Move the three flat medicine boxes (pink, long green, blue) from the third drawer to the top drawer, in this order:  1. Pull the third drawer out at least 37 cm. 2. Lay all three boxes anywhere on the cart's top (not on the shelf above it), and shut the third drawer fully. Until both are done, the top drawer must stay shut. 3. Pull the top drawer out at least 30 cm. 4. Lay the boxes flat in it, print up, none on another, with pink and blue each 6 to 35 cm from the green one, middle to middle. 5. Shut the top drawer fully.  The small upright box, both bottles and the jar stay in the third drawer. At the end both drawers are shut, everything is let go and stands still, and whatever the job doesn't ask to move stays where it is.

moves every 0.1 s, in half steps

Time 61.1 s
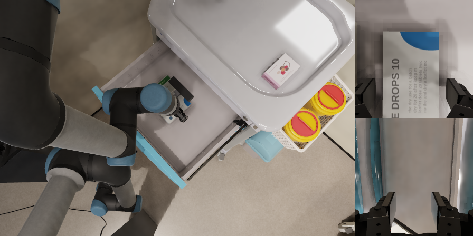C576 R453779281556436553453423456036 L501731318519597517568500427068

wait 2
L502476499
L502454499
L499410503
L495384504
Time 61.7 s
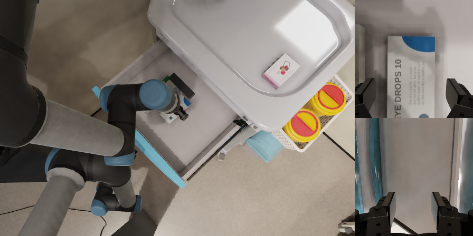C576 R453779281556436553453423456036 L501721318518597517568500427068

L488362512
L482358519
L480356529
L481356531
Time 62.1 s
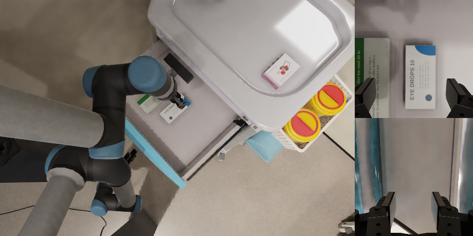C576 R453779281556436553453423456036 L498696322518597517568500427068

L506364532500500500508
L532372531499500498508
L580402529501500497508
L607428525
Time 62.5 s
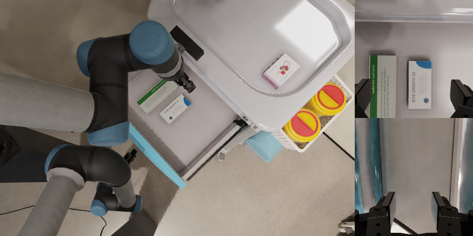C576 R453779281556436553453423456036 L506675328519597517568500427076

L635462519
L637482516
L642496511
L640498512
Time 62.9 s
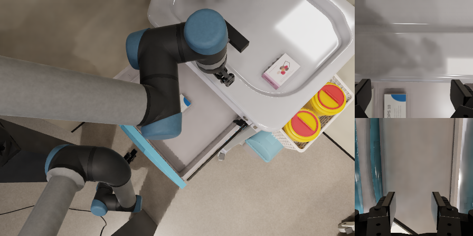C576 R453779281556436553453423456036 L528672330519597517568500427076

L642500511
L642502511
L642502511
L640502512
